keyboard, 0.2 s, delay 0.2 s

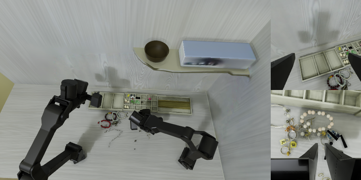R 84 940 296, 4 91 41, 100 -6 5, 11. L -215 691 381, 26 62 74, 94 1 -34, 86. Camera 986, 2 87 49, 100 -2 0

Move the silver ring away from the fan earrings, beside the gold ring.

-
